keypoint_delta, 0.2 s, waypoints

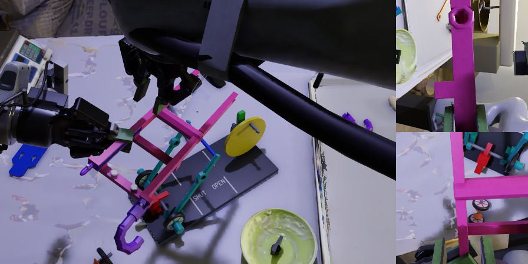R -120 466 449, -34 94 2, 78 30 -55, 32. L -169 514 406, 94 35 -4, 35 -94 -2, 19. Camera 846, -7 78 63, 100 9 0

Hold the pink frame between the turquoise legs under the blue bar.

R485537503498500500506501496 L500500500493518500506482500
